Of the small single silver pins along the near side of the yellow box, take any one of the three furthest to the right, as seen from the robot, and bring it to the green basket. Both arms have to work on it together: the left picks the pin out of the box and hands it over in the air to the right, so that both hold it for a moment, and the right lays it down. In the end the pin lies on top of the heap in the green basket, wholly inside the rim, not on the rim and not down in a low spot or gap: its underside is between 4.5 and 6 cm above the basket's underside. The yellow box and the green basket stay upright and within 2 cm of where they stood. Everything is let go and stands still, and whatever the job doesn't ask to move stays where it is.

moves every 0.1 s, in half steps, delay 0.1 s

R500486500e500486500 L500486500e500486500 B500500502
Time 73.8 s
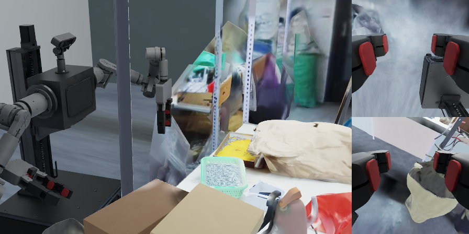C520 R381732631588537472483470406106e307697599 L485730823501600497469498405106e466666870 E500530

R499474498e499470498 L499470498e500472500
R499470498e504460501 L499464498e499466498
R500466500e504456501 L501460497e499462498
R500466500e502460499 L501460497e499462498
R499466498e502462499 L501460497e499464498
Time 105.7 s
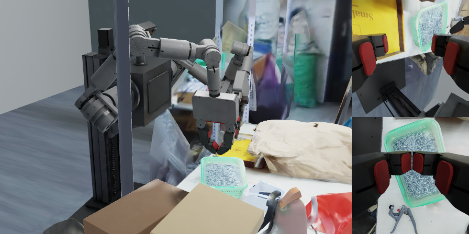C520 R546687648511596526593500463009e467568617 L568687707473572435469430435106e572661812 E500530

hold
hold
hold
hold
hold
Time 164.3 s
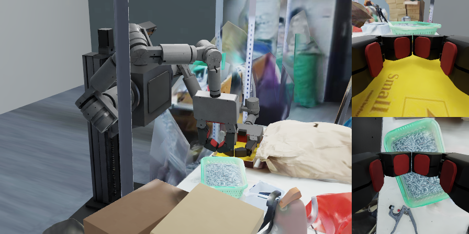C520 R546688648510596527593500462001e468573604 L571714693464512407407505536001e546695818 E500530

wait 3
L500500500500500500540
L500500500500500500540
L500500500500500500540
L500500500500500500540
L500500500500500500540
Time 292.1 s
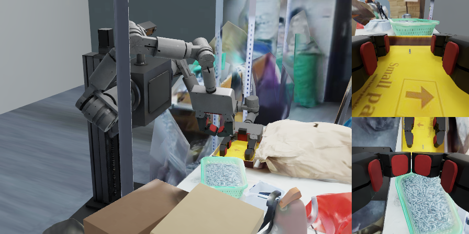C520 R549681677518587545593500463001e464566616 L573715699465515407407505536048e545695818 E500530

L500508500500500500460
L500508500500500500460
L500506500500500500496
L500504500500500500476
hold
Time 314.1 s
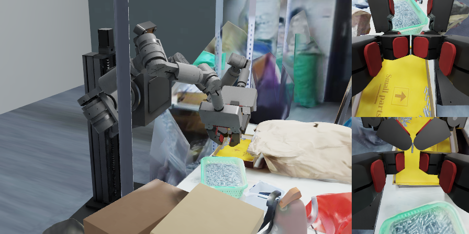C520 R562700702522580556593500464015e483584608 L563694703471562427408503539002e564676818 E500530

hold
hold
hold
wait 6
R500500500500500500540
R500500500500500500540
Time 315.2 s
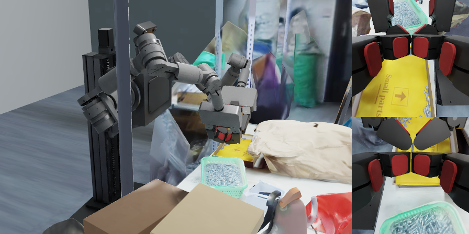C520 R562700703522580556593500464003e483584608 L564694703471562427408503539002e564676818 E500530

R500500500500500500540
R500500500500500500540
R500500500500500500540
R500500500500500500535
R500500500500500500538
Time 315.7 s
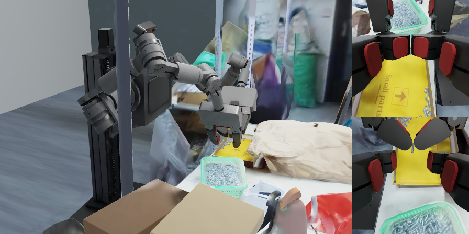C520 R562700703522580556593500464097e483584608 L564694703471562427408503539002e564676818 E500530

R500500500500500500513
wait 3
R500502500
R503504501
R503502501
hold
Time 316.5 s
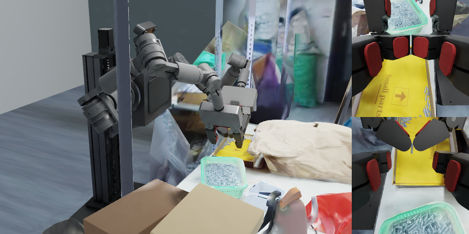C520 R563700703522579557593500463106e483584608 L564694703471562427408503539002e564676818 E500530

hold
hold
hold
R501504502
R501504502
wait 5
R500500500500500500460
R500500500500500500460
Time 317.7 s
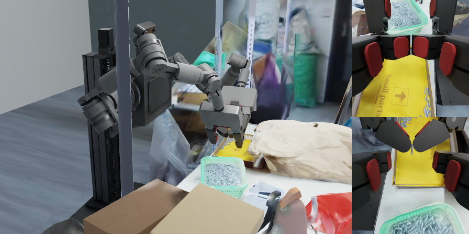C520 R563700703522580557593500464047e483585609 L564694703471562427408504539002e564676818 E500530

R500500500500500500460
R500500500500500500460
R500500500500500500496
R500500500500500500477
hold
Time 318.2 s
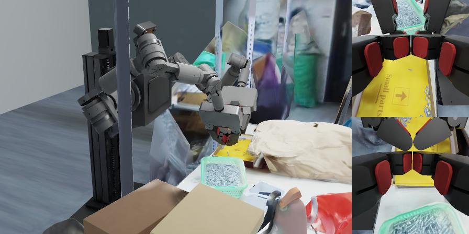C520 R563700703522580556593500464002e483585609 L564695703471562427408504539002e564676818 E500530

hold
hold
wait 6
R497492493 L502494506
R494484483 L504490511
R492482479 L505488513
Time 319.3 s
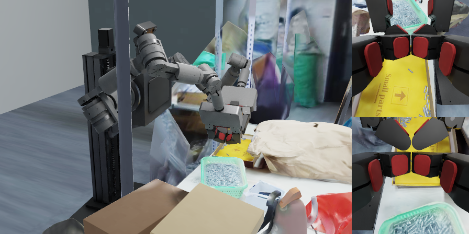C520 R563699702522579557593500463001e483584608 L564694704471562427408503539002e564676819 E500530

R492482479 L507486512
R495488487 L504492509
R497488486500500500540 L504492509499500498540
R494484483500500500540 L505488513500500500540
R492480479499500498540 L506486515500500500540
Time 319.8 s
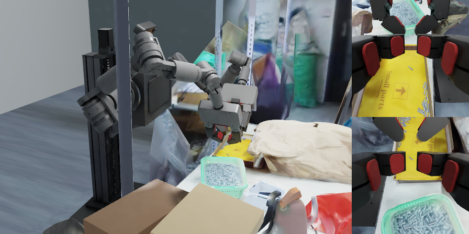C520 R561695697522579557593501463047e480582604 L565692707471562427408503539048e565674820 E500530

R492480479499500498540 L507486512500500500540
R496488489500500500540e494500483 L505492509500500500540
R496490489500498500535e496502484 L503492507500500500534
R496486484500498500537 L504492509500500500538
R494486485500500500514 L504490511500500500515
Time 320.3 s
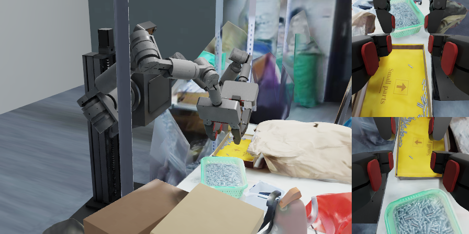C520 R559692694522580557593500464106e477581601 L566689709471562427408503539106e566672822 E500530

R495488487 L504492509
R496488489 L503492507
R496490489 L503492507
R497492493 L502494506
R497494493 L502496506
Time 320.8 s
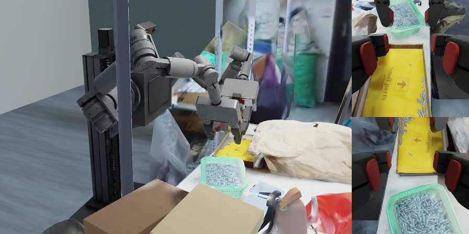C520 R558689690522579557593500463106e475579599 L567687711471562427408503539106e566670823 E500530

R497494493 L502496506
R497492493 L504496505
R498494494 L502496506
R498494494 L501496504
R498494494 L501496504
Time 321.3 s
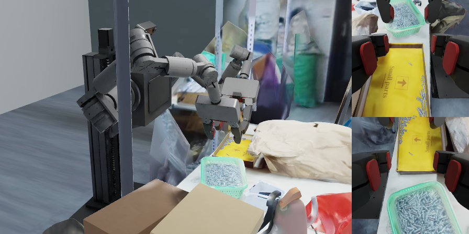C520 R558688689522579556593500463106e474579598 L567686713471562427408503539106e567669824 E500530

R498496494 L501496504
R499496496 L501496504
R499496496 L501496502
R499496496 L501498502
R499498496 L501498502
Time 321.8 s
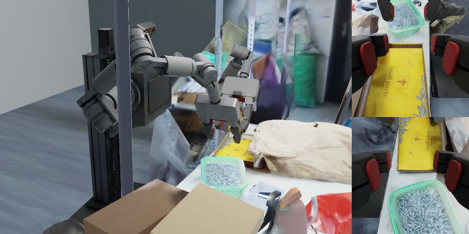C520 R557687687522580556593500463106e473579597 L568685713471562427408503539106e567669824 E500530

R499498496 L503498503
R497496497 L503498503
R499496496 L501498502
R499496496 L501498502
R499496496 L501498502
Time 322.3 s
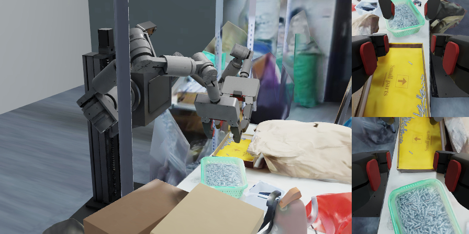C520 R557686687522579556593500463106e472578596 L568685714471562427408503539106e567668824 E500530

R499496496 L501496504
R499498496 L501496504
hold
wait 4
L490504502
L478510504498502501500
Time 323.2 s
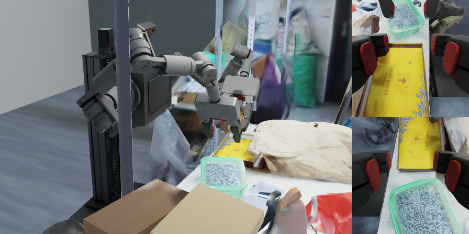C520 R557685686522579556593500463106e472578596 L568684715471562427408504539106e567669825 E500530

L474512506
L474512506
L476510505498502501500
L478514504
L476518505496502501500
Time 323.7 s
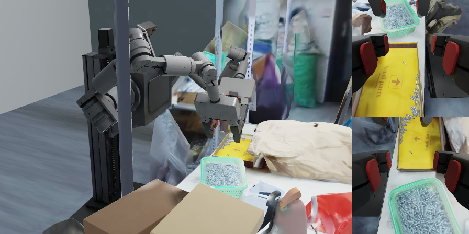C520 R557685686522579556593500463106e472578596 L561687716469561427409503541106e564673827 E500530

L476518505
L478518504496500501500
L480514503
L482518505496502501500
L484524504
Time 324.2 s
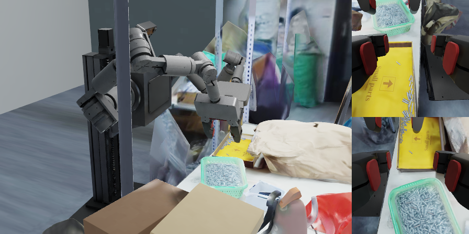C520 R557685686522579556593500463106e472578596 L556691717468558425409504542106e558680829 E500530

L484526504497500503500
L484526504497500503500
L486522503496500501500
L490522502494500502500
L494524500494500502500
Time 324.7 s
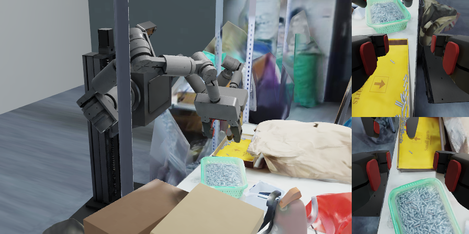C520 R557685686522579556593500463106e472578596 L552697718467555423409504542106e552686831 E500530

L496524500494500502500
L496522501
L496520501497500503500
L496518501497500503500
L497514499496500501500
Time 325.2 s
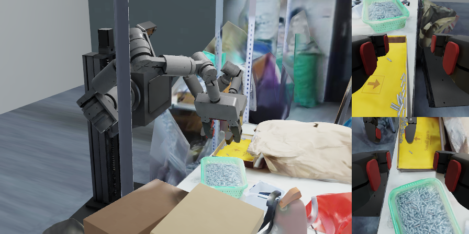C520 R557685686522579556593500463106e472578596 L551703718466551421409504542106e546691833 E500530

L497512499
L500512500
L500512500
L500512500
L500510500
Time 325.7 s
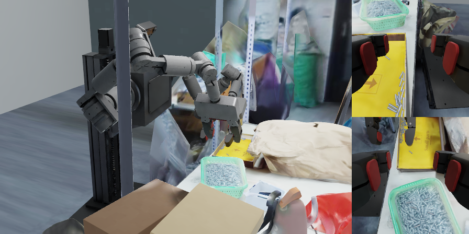C520 R557685686522579556593500463106e472578596 L551706718465550421409504542106e543693833 E500530

L500510500
L500508500
L500508500
L500506500
L502506499
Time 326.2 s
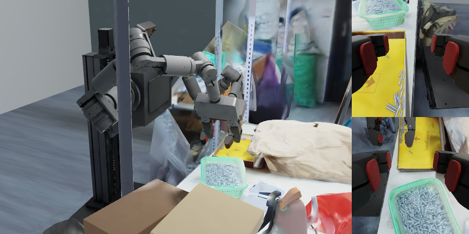C520 R557685686522579556593500463106e472578596 L551708718465550421409504542106e542694833 E500530

L502506499498500501500e493508492
L500506500e490508491
L498506501
L500504500
L500504500
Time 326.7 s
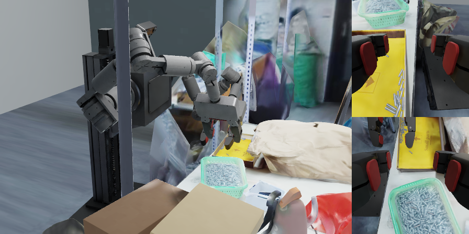C520 R557685686522579556593500463106e472578596 L551709718465549420409504542106e541696832 E500530

L500506500
L500506500
L502506499
L502504499
L500504500
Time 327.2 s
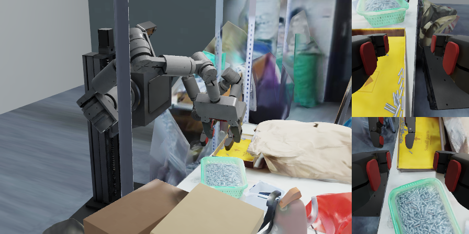C520 R557685686522579556593500463106e472578596 L551710718465550420409504542106e540696832 E500530

hold
hold
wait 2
L502504499
L501506497
L501506497
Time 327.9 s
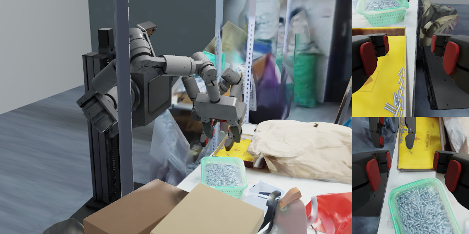C520 R557685686522579556593500463106e472578596 L551711718466550420409504542106e540696832 E500530

L501504497
L501504497
L501504497
L501504497
L501504497
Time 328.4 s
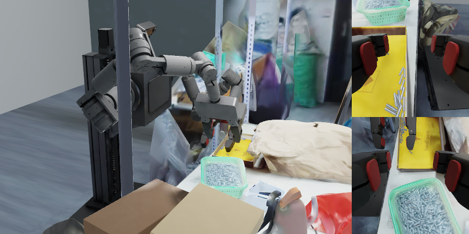C520 R557685686522579556593500463106e472578596 L551712718465550420409504542106e540697831 E500530

hold
L500504500
L500506500
L500506500
L500504500
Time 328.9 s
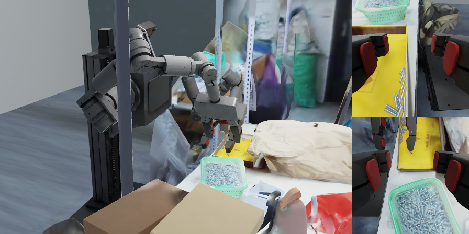C520 R557685686522579556593500463106e472578596 L552713717465550420409504542106e539697831 E500530

L500504500
hold
hold
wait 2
L500504500
L500508500
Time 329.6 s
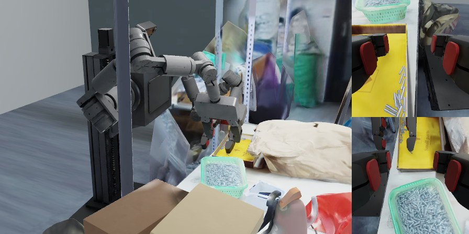C520 R557685686522579556593500463106e472578596 L552714717465550420409504542106e539697831 E500530

L500510500
L500508500
L500508500
L501510502
L501508502501502502500
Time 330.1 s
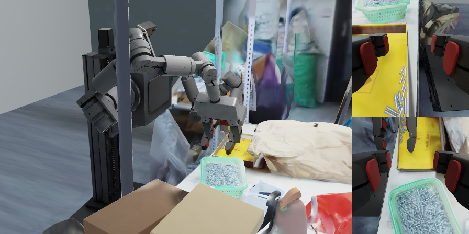C520 R557685686522579556593500463106e472578596 L552715716466549420410506542106e538697831 E500530

L502504499
L502504499503508501500
L504504499504512500500
L507504497507516502500
L500500500500500500500
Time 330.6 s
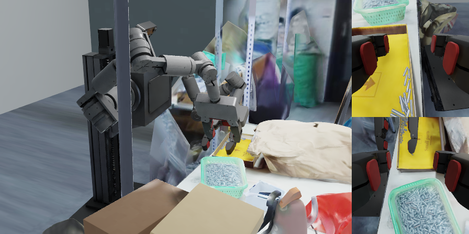C520 R557685686522579557593500463106e472578596 L553714715463548421412508547106e541696830 E500530

L500500500500500500500
hold
hold
hold
hold
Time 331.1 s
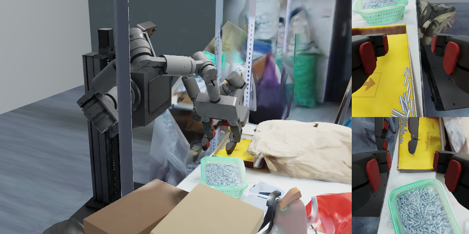C520 R557685686522579557593500463106e472578596 L552715716462548421412507547106e543695829 E500530

hold
L499490498507498502500
L499480496514494503500
L500478500518494497500
L502480506518496491500
L503488507512498493500
L502496506507498495500
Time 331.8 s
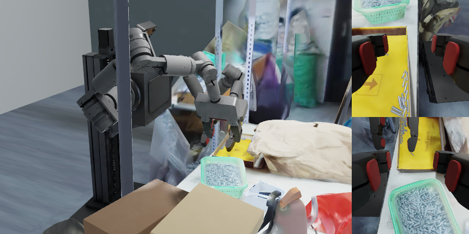C520 R557685686522579557593500463106e472578596 L552709716466559427410504544106e548691828 E500530

L502500506
L500498506504500499500
L501498504
L501498504504500499500
L501498504506500498500
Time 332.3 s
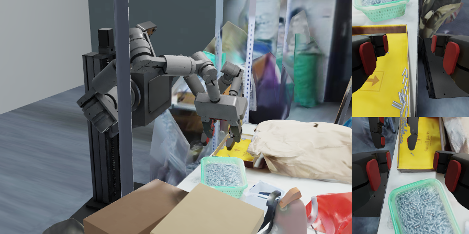C520 R557685686522579557593500463106e472578596 L552710717467562429410503544106e551689828 E500530

L501498504
L501498504504500499500
hold
hold
hold
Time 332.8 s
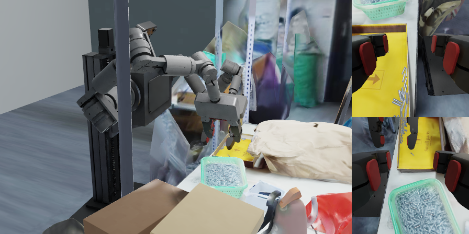C520 R557685686522579557593500463106e472578596 L552709718468564430410503544106e553687828 E500530

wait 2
L501504497
L500506496498500501500
L500506496496500501500
L500508496496500501500
L500506494
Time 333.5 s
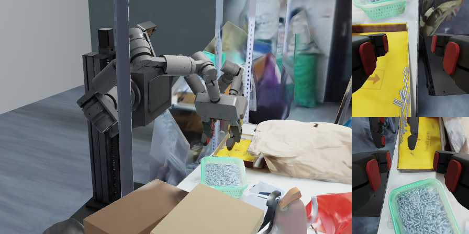C520 R557685686522579557593500463106e472578596 L553710717468563429410504544106e552688828 E500530

L500506494496500501500
L500506496
L499504498
L500502496
L499504496498500501500
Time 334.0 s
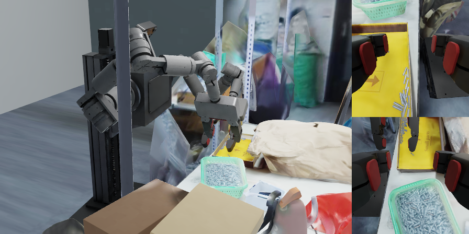C520 R557685686522579557593500463106e472578596 L553712716468562428410504544106e550690828 E500530

L499504498
L499504498
L499504498498500501500
L499504498
L499504496498500501500
